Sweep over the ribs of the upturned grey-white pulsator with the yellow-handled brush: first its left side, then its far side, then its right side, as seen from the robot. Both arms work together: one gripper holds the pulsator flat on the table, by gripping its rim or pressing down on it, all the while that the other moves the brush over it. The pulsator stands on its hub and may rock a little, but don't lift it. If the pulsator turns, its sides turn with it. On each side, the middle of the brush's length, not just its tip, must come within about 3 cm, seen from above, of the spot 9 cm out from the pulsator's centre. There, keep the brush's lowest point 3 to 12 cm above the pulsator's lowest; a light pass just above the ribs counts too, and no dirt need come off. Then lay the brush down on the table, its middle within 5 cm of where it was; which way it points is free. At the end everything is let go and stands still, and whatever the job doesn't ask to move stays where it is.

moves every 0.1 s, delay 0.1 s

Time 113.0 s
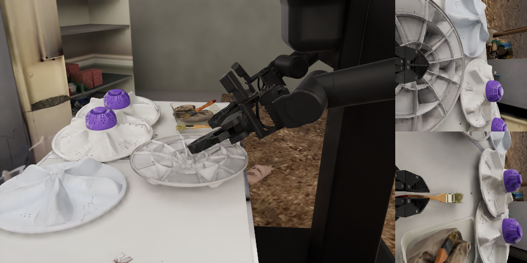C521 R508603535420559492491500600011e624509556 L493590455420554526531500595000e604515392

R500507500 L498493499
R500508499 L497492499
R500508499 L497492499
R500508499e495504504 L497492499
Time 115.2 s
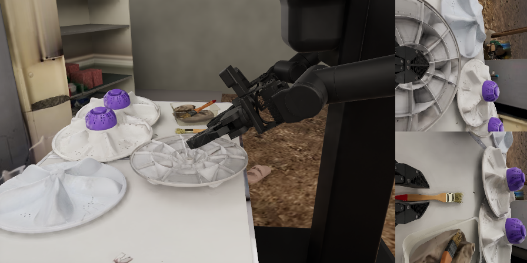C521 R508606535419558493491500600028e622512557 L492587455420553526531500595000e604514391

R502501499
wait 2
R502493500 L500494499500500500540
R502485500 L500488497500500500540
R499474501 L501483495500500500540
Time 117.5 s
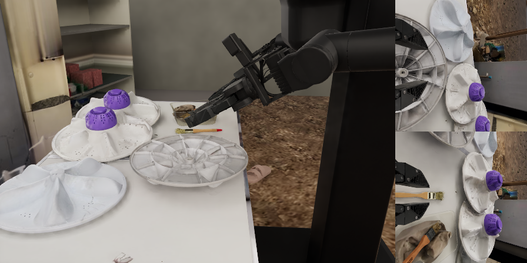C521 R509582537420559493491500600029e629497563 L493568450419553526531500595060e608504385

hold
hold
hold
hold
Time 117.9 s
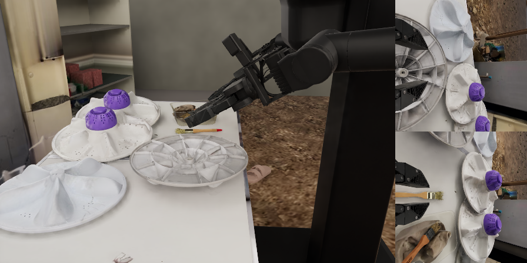C521 R509582537420559493491500600029e629497563 L493568450419553526531500595060e608504385

hold
hold
hold
hold
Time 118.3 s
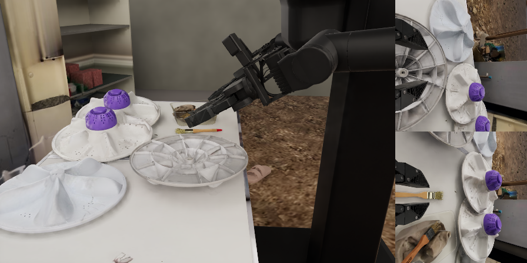C521 R509582537419559493491500600029e629497563 L493568450419553526531500595060e608504385

hold
hold
hold
hold
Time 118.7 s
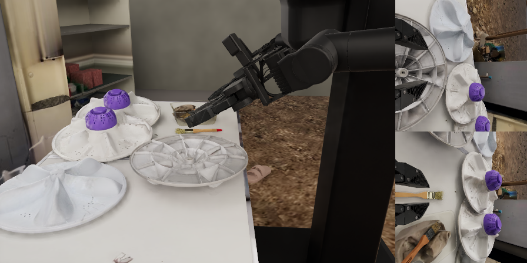C521 R509582537419559493491500600029e629497563 L493568450419553526531500595060e608504385

done
